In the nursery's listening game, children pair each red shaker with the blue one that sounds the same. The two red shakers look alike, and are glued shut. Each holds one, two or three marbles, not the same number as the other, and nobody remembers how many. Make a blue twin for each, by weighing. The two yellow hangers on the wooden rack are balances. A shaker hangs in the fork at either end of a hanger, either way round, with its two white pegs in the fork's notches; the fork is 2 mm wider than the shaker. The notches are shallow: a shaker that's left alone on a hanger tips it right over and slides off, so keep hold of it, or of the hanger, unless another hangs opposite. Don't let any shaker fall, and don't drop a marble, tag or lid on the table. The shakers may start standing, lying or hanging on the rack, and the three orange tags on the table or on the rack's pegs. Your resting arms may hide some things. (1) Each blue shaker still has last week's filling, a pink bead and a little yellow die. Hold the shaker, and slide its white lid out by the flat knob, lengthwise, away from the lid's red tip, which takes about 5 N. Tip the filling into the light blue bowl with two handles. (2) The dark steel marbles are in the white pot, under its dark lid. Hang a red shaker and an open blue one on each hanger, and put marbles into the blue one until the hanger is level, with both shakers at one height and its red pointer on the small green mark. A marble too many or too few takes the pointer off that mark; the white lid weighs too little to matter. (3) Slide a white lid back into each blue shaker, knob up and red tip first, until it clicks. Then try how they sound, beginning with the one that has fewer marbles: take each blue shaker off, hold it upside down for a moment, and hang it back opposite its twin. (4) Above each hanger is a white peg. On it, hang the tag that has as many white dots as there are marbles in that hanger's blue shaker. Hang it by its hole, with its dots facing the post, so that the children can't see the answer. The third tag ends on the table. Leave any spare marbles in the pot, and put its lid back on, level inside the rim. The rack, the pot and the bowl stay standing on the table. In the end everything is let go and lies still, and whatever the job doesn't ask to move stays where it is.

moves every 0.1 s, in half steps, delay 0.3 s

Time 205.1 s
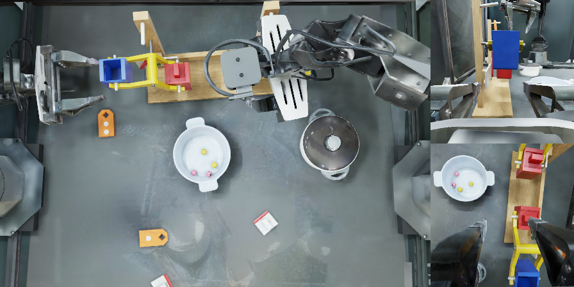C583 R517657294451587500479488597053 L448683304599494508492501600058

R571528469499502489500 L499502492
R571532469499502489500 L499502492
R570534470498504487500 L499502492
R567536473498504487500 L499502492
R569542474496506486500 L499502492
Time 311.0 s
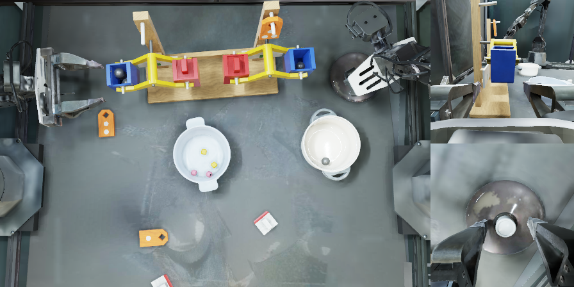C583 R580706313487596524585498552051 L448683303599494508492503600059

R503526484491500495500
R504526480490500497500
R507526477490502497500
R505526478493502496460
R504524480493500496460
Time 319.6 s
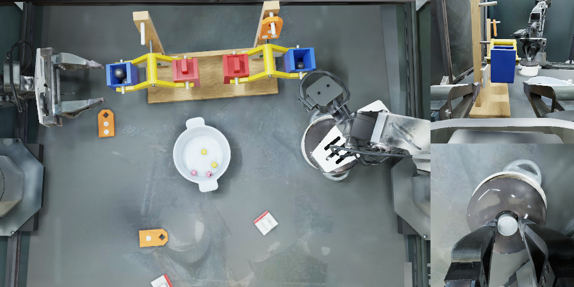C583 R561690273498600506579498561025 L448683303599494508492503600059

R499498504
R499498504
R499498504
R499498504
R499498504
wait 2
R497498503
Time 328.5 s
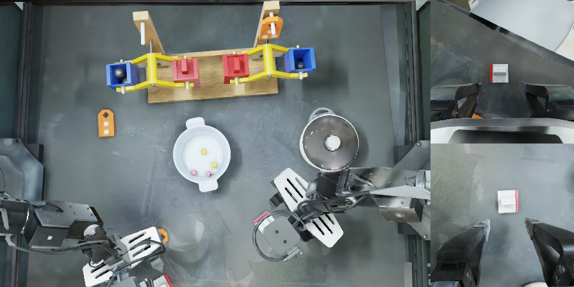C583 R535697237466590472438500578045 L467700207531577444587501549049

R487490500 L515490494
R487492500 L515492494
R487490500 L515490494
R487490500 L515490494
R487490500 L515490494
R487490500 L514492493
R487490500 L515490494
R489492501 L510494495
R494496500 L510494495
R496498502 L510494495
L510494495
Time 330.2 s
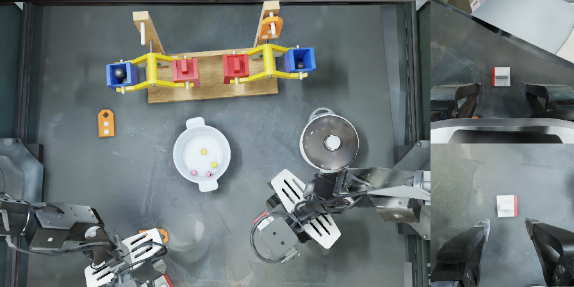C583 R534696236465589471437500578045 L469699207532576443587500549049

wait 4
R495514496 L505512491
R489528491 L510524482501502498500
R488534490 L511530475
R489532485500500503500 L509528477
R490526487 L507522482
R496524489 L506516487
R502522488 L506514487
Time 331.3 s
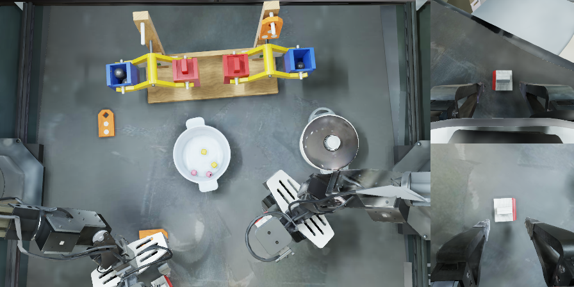C583 R532700236464589472438500578045 L471702204533576443587499549049

R502518488 L503512487
R502518488 L502512488
R502512491 L501506490
R502510491 L501506490
R499512492 L501506490
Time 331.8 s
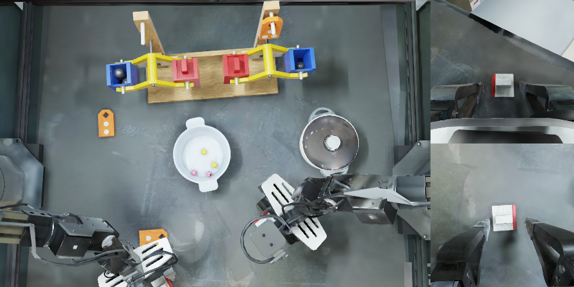C583 R529705235462588472438498578045 L472706201533576444587500549049

R499510492 L501508493
R501506493 L500504494
R502502494 L498500496
R502502494 L498498496
R504502493 L498498496
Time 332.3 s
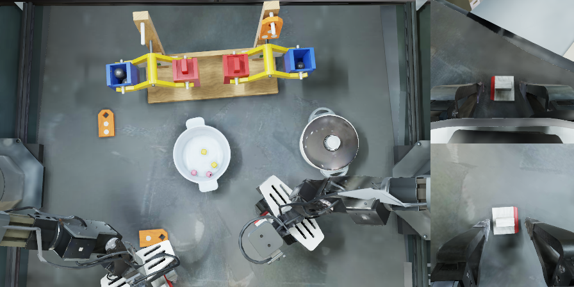C583 R529707234463589472438499579045 L473708200533576444587500550049

R502500494 L497500497
R502500494 L495498496
R502500494
R502500494
R502500494 L497500497
R502500494 L497498497
R504500495
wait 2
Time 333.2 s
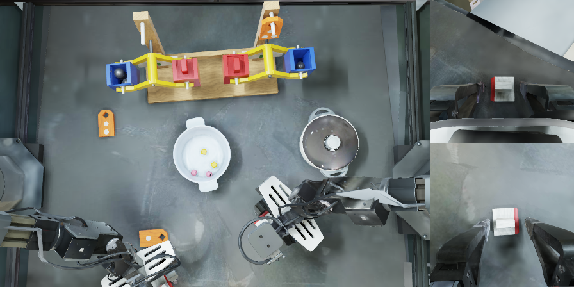C583 R529708234463589472438499578045 L473708200533576443587499549049

R503500500500500500460 L497498497501502498460
R503500500500500500460 L498500499500502500460
R504500498501498498469 L497500500500502500466
R504500498501498498477 L499500502500502500478
R503502500500500500477 L499498502500500500478
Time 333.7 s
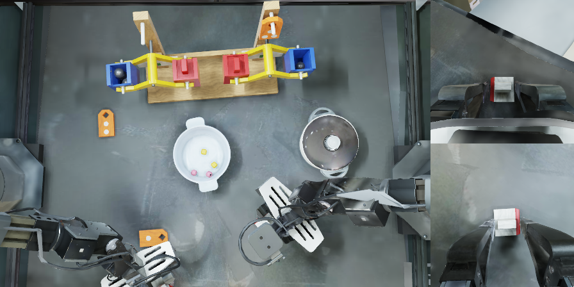C583 R529708233463589472438499578027 L473708199532576443587499549029

R502500501500502500477 L500498503500500500478
hold
R504502501
R504500501
R506500500
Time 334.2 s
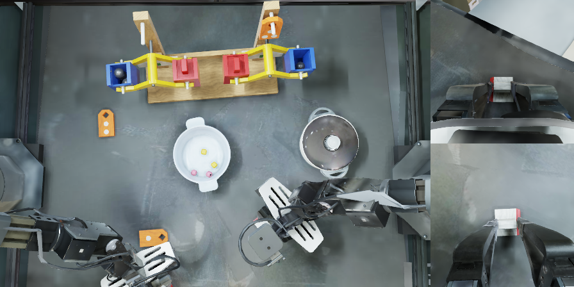C583 R528707233463589472437498578023 L473708199532576443588499548023

R506500500
R506500500
R504500501
R504500501
R504500501
R504500501
R504500501
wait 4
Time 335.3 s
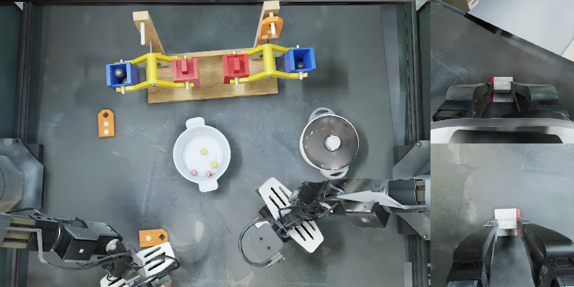C583 R529707233463589472438498578023 L473708199532576443588499548023

hold
R500494500 L500492500
R500488500 L501486498
R497478500 L500478497
R497470500 L500472497
R494464500 L503464497
R492460501 L505460494
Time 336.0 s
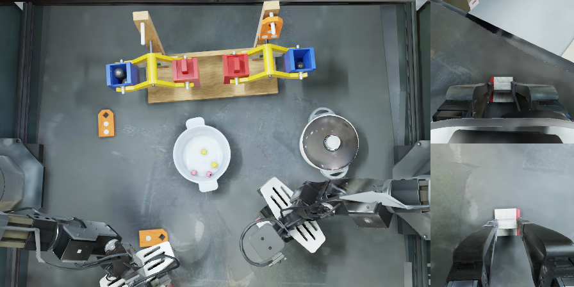C583 R530707233464589472438499578023 L473707200532576444587500549023

R490466502501502498490 L507464514501494496490
R489474504503504497490 L510470535503486497490
R481470510505510497490 L509472555501476498490
R473464516507516498490 L506478568503470500490
R458456525507520504490 L503478571501468498490
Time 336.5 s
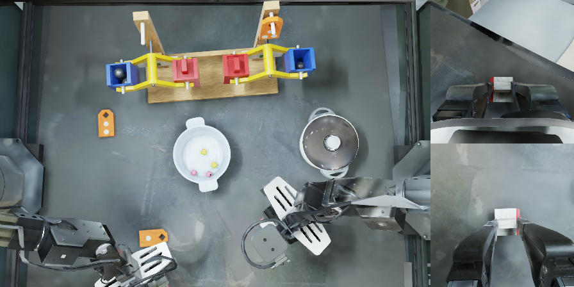C583 R531701234465590473439500579023 L473700201534576444586499551023

R450450531508522506490 L501478569501470498490
R440446533508524512490 L500478571503470497490
R439444535506524515490 L497478571501470496490
R438442536504522517490 L497478571501470496490
R436440538503520518490 L495480571500470497490
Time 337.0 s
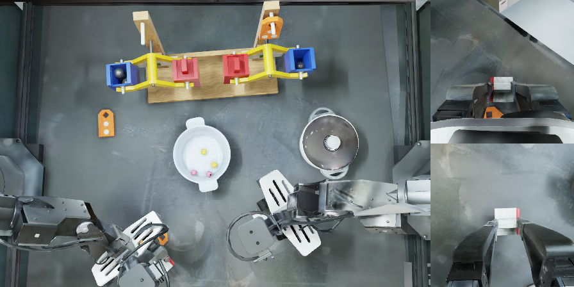C583 R525694238464592482453498588023 L475693216547576454572498570023

R436440538502520520490 L493480570501470496490
R436440538500522521490 L493480570501470496490
R436438538499520523490 L491482569500472494490
R436436538501520524490 L490482570501472493490
R438434539499520523490 L489482572500472494490
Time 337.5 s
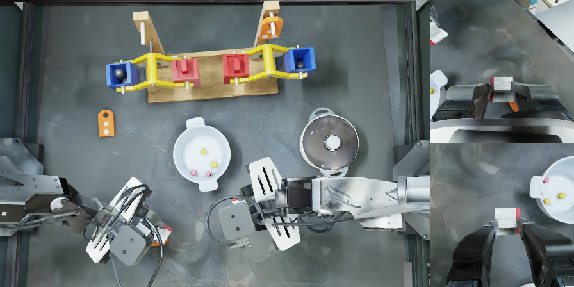C583 R516686244455589490467493594023 L475688230558573465555496584023

R439434538499518523490 L487482571500472494490
R441432539499516523490 L486482569502472494490
R442432540499518523490 L484484568502474494490
R444432542496518523490 L484482568502476494490
R445434540496516523490 L483482570501476496490
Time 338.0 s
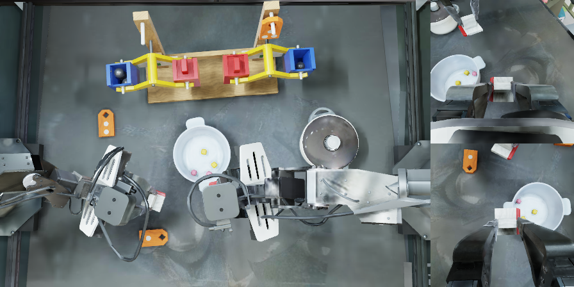C583 R504674251441581498484491598023 L472681247570569480532494595023

R445436543496516523490 L479484568501476496490
R445436543496518520490 L478484566503476497490
R447436541496518520490 L478484566503478497490
R447436541494516519490 L477486564504480498490
R451444537494516513490 L477486567503482500490
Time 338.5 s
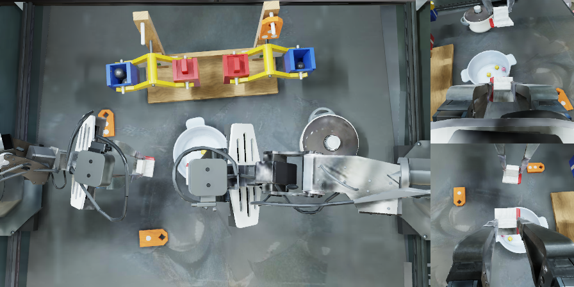C583 R495661259430572504498493600023 L469674263577564496512491599023

R454456532492518509490 L476486566503484503490
R469470521495510506490 L478484566502486504490
R480482514 L482480561503490505490
R487486510 L492484546502494504490
R488488508 L498492540496496507490
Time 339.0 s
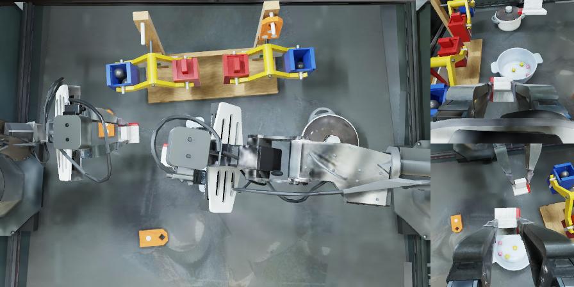C583 R486652265425566509511498599023 L462669277578562509497489599023

R488488508 L501496535492500509490
R489488507 L501500535491500511490
R489488507 L504504527492500506490
R488488508 L509508518489500507490
R488488508 L512514513485502508490
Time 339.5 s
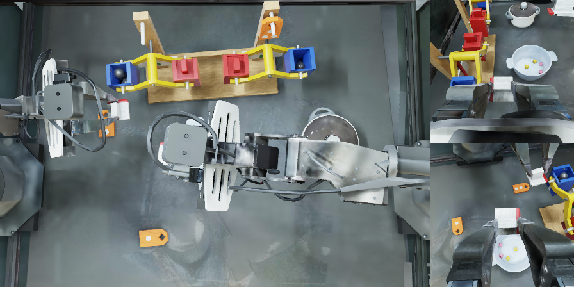C583 R486651265425566509512499599023 L459666287574566512492491599023

R489490507 L512510510489502507490
R491488508 L510506513495500503490
R489488507 L508504515
R491488508 L508502515
R489488507 L508504515
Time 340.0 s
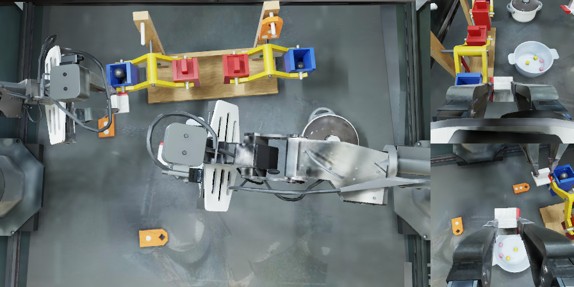C583 R486651265425566509512499599023 L459668290571570507492498600023

R491488508 L507504516
R489488507 L507504514
R491488508 L508504509
R489488507 L510504506
R491488508 L510504503
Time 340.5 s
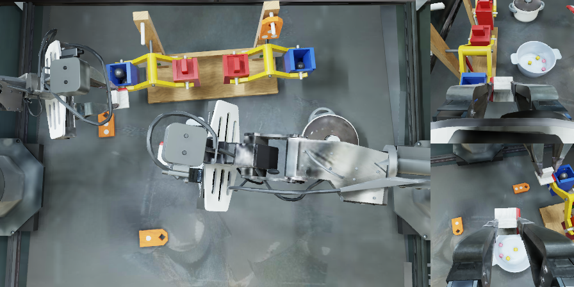C583 R486651265425566509512499599023 L459668292571570507492498600023

R489488507 L507502504
R491490508 L507502504
R489488507 L507502504
R491488508 L506502502
R489488507 L506500502
R491488508 L506500502
R489488507 L506500502
R491488508 L506500502
R489488507 L506500502
R491488508 L503502503
R489488507 L503502503
R491488508
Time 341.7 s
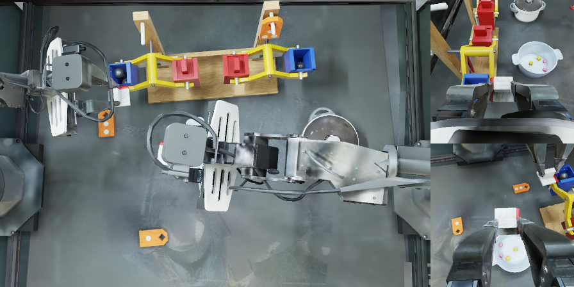C583 R486651265425566509512499599023 L459668293571570507492499600023

R489488507
R491488508
R489488507 L503502500499502504490
R491490508 L501504498499504507490
R489488507 L501504496498504506490
R491488508 L500502494
R489488507 L501502493
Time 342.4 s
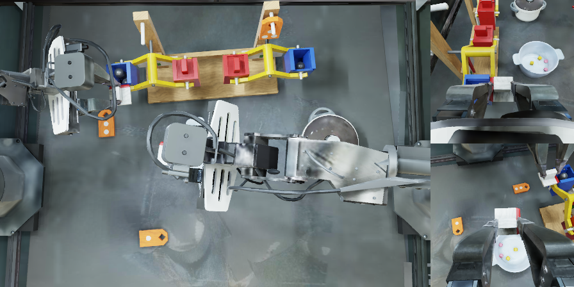C583 R486651265425566509512499599023 L460668293570571507492498600023

R489490507 L501502496
R489488507 L501502496
R489488507 L501502496
R489488507 L501500496
R492490506 L501500496
R495494506 L501502496
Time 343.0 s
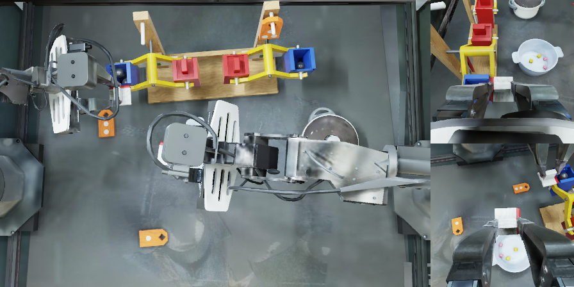C583 R485651265425566509512499599023 L460668293569572505494499600023

R497498503 L501502496
L501502496
L501500496
L501500496
L500500500
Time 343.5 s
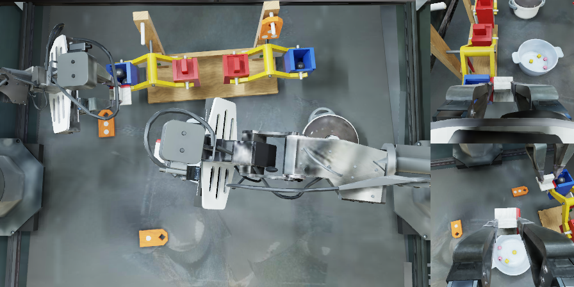C583 R484650266424565510512499599023 L460668294569573505494499600023

L499502504
L498504509
L498502512
L498500509
L499500504
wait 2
L499500492
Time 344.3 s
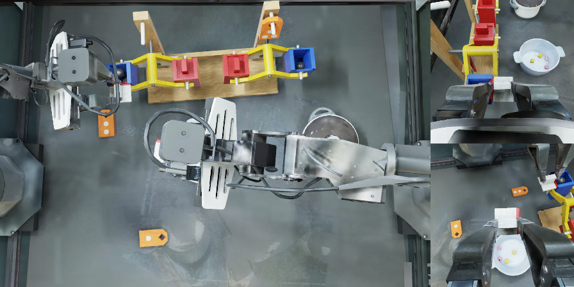C583 R484650266424565510512499599023 L460669295569573505494499600023

L500500484
L499500486
L500500479
L498504477
L498504475
L494506485
L495506493
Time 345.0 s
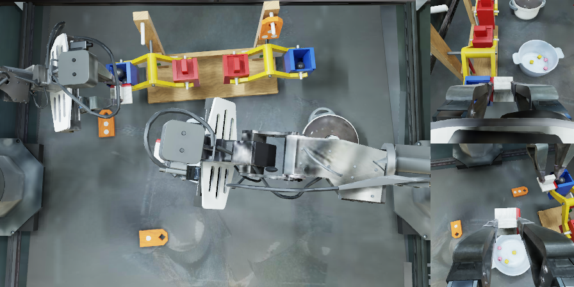C583 R484650266424565510512499599023 L460668294569572505494499600023

L495506503
L495506506
L495506503
L497504500
L498502499
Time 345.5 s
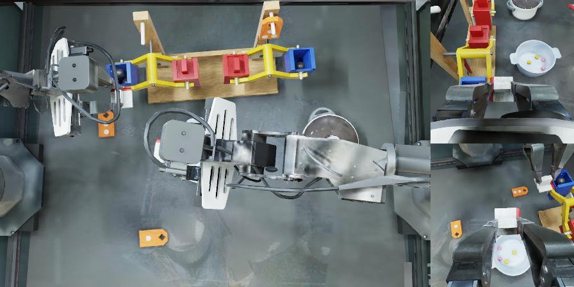C583 R484650266424565510512499599023 L460668292569572505494499600023

L498502499
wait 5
L499504502
L498504506
L497504510
L495502512
L498498512
L500498513
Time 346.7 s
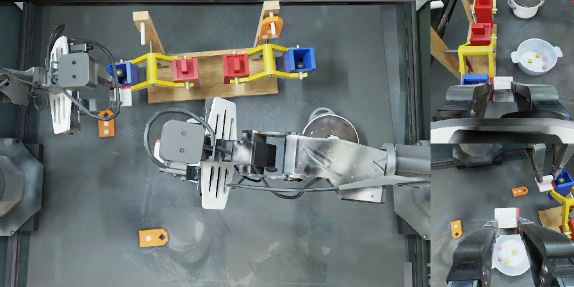C583 R484650266424565510512499599023 L460669293568573504494499600023

L502496510
L502496507
L500498503
L500498503
L500498503
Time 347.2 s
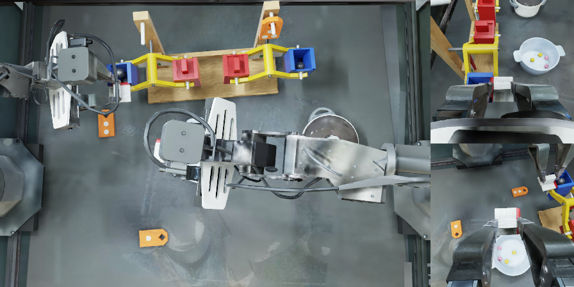C583 R484650266424565510512499599023 L459669295568573504494500600023

L500498503
L500498503
L500498503
L500498503
L500498503
L500498503
L500498503
L500498503
L500498503
L500498503
L500498503
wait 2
L499498507
L500498516503500497490
L499500520
L497502519
L500500513500498497490
L500502513
L500502513
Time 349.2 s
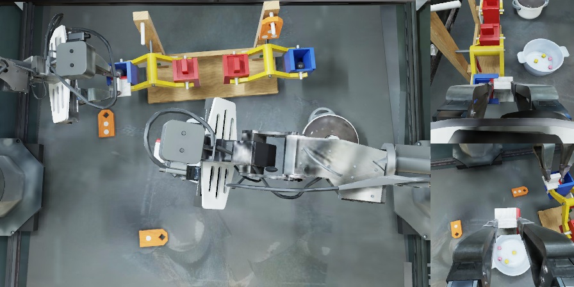C583 R484650266424565510512499599023 L459669298569572505494498600023

L499502510500500497490
L500500506
hold
L501500496
hold
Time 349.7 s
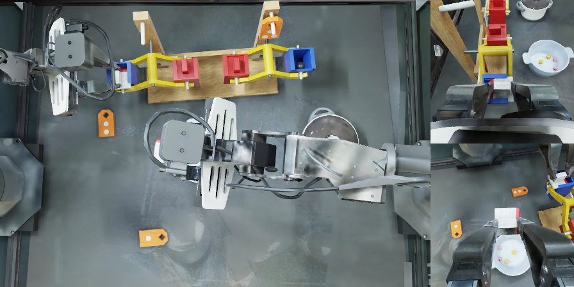C583 R484650266424565510512499599023 L459669301571571506494497600023

hold
L500500497497500500537
L500500497498500499537
L500500497498500499530
L500500497500500500510
hold
L501502496
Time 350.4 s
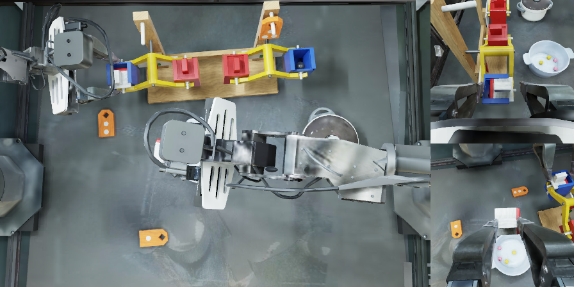C583 R484650266424565510512499599023 L459669302571570506494498600053

L501502496
L501502496
L501502496
L500502494
L498502499497500500500
L495502503497498500500
L492506506497498500500
L492506506496498499500
L496512502
L497516497
L500520494
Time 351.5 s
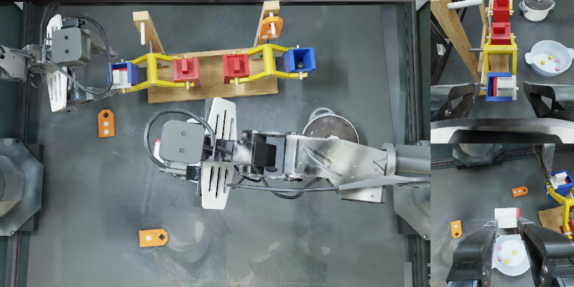C583 R484650266424565510512499599023 L458669303571570507492498600059

L498524493
L496520492
L498516490
L496512492497500503460
L496510492497500503460
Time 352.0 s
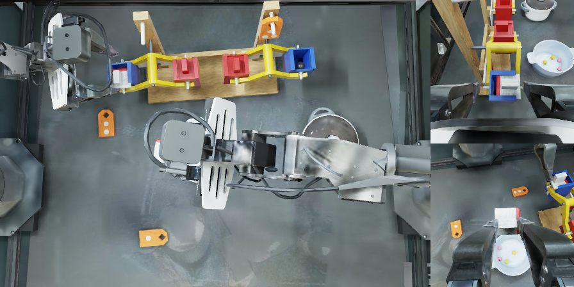C583 R484650266424565510512499599023 L458671304572569507492499600059

L496510492497500503460
L496510492497500503462
L496510492497502503462
L496510492497502503462
L497508495
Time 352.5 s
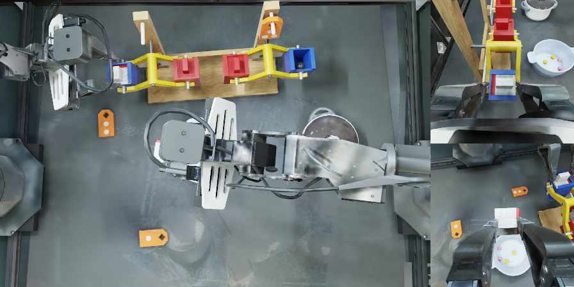C583 R484650266424565510512499599023 L458671304572570507492499600039

L497508497
L495510496
L495510496
L495508496
L495508496
L495508496
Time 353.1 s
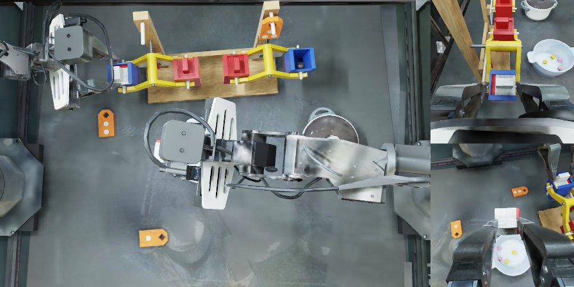C583 R484650266424565510512499599023 L458672304571570506492500600039

L495508496
L495508496
L495506496
L495506496
L497506497
L497506497
L497506497
L497506497
L497506497
L497504497
L497504497
L497504497
L497504497
L497504497
L497504497
L497504497
L497504497
L497504497
L497504497
L497504497
L497504497
L497504497
L497504497
L497504497
L497504497
L497504497
L497504497
L497504497
L497504497
L498504499
L498504499
L498504499
L498504499
L498504499
L498504499
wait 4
R518502507507500498490 L498500499500500500521
R537504515511498496490 L498500499500500500521
R556504524515498494490 L500498500501500498518
R565500529517498496490 L506494500
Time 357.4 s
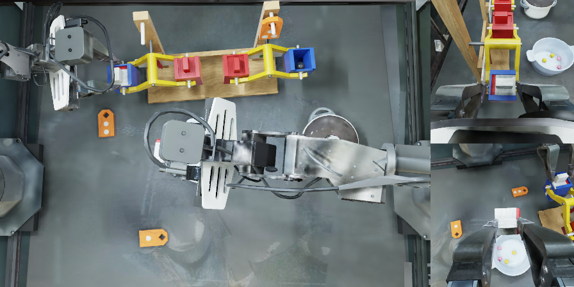C583 R485650266425565510512498599023 L458672304571570506492500600040

R569504533516498493490 L501488498
R569506533515498492490 L497480500
R568512534512500492490 L487468500
R568514534511500491490 L482460500
R567518536509500489490 L477452499
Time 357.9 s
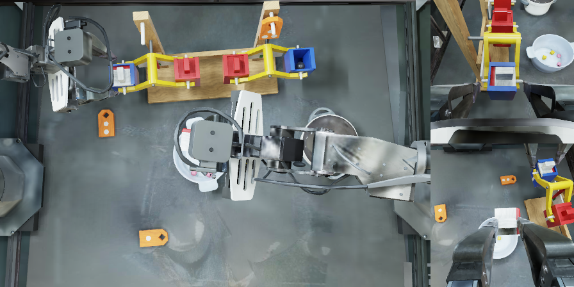C583 R496652271428567516509487599023 L457674303570571505492501600059

R568520534508502488490 L476448501
R568522534505502488490 L487458502
R567524533503502487490 L500468506504500495500
R567526533500504487490 L509476505504500495500
R567528533498504487490 L512476505504500495500
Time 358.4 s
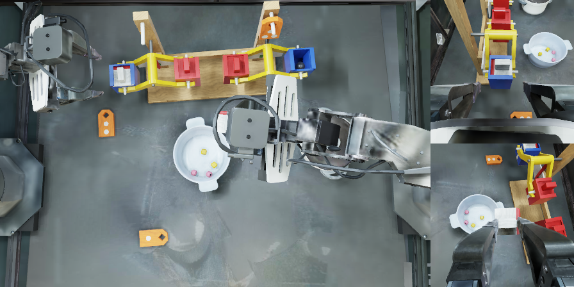C583 R510655279433571521508479597023 L450669302569572504492501600059

R566528530496504486490 L512476505504500495500
R566528527493504486490 L512476505505500494500
R567530526492504485490 L510478503505500494500
R566530524487504484490 L510480503504502495500
R566530524482502484490 L510480503504500495500
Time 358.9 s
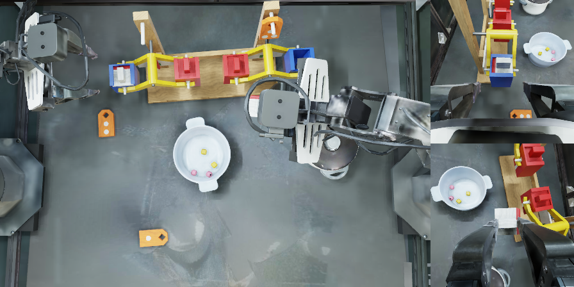C583 R524660286440577522507477597023 L449668303569572504492502600059

R561528520479500488490 L512480502504500495500
R544522513482500490490 L512480505504500495500
R533520510481496492490 L510480503504500495500
R528518508481490492490 L512480505505500494500
R524514512481492494490 L512480505505500494500
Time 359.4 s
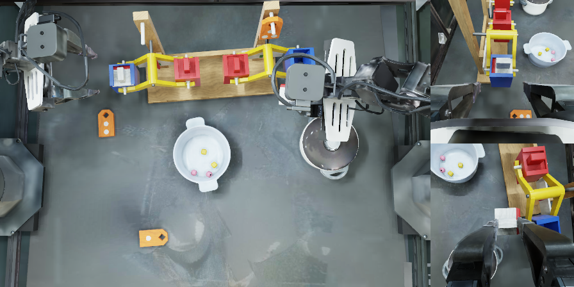C583 R537664293448584516506485599023 L449668303569572505492502600059

R514512514484492494490 L512480505504500495500
R505512512487490494490 L510480503504502495500
R502510507490492494490 L510480503504502495500
R499506507493496496490 L512480502504502495500
R497502510 L512480502504502495500
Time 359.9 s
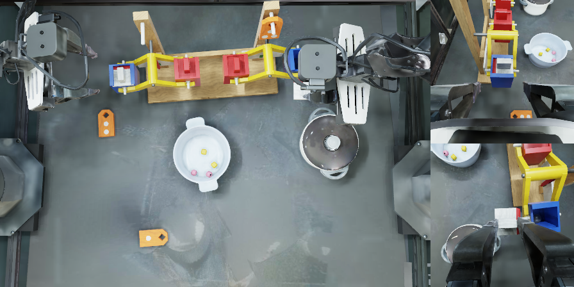C583 R543667296452587503498495600023 L449668303569572505491502600059

R496502507 L510480503504500495500
R497502510 L510480503504500495500
R497504510 L512480505505502494500
R497502510 L512480505505502494500
R497504503 L510480503504500495500
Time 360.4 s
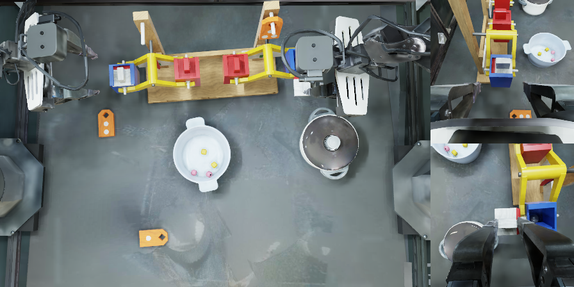C583 R543667298453588500496498600023 L449668302569572504492502600059

R497504500 L510482503
L509482505504500495500
L510480503504500495500
R498504499 L510480503504500495500
L510480503504500495500
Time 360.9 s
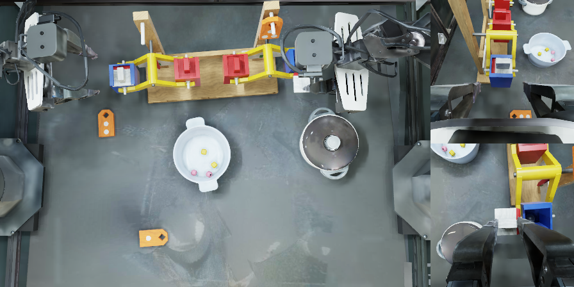C583 R543667299453588499496498600023 L449668302569572504492502600059

L510480503504500495500
L512480505504500495500
L512480505505500494500
L510480506505500494500
L510480503504500495500
L510480503504502495500
L510480503504502495500
L510480503504502495500
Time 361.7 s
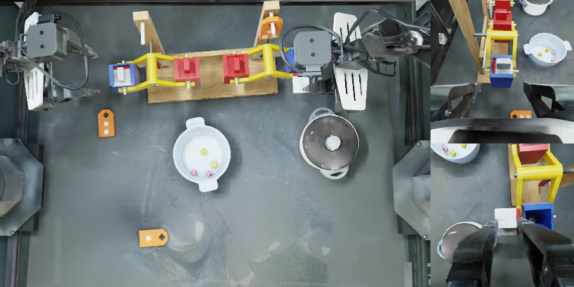C583 R543668299453588498496499600023 L449668303569572505491502600059

L512480505504500495500
L512480505505500497500
L510480506507500495500
L512480505505500494500
L510480503505502494500
L510480503504502495500
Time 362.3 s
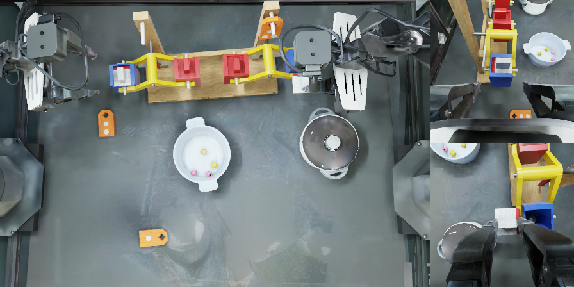C583 R543668299453588498496499600023 L449668302569572504492502600059

L512480502504502495500
L512480502504502495500
L510480503504500495500
R500498503 L510480503504500495500
R501500508 L510480503504500495500
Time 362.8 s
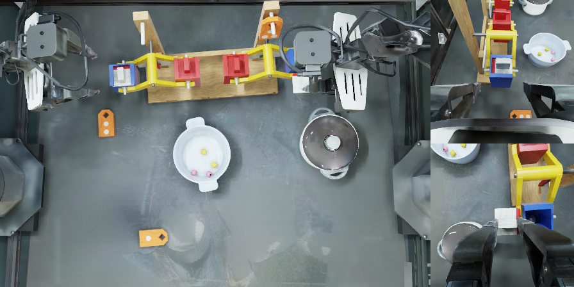C583 R543668299453588498495499600023 L449668302569572504492502600059

R501502511 L510480503504500495500
R500500513 L512480505504500495500
R500498513 L512480505505500494500
R500500513 L510480506505500494500
R501500508 L510480503504500495500
R502500504 L512480502504502495500
L510480503504502495500
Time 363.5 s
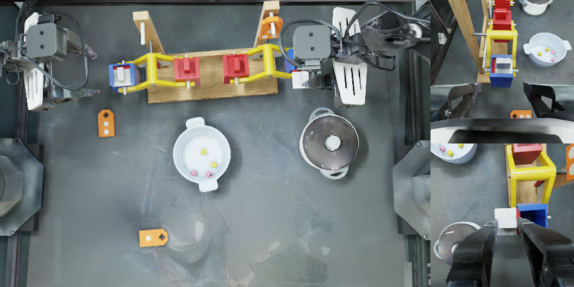C583 R543668301453588498495499600023 L449668303569572505491502600059

L510480503504502495500
L510480503504500495500
L512480505505500497500
L510480506507500495500
L512480505505500494500
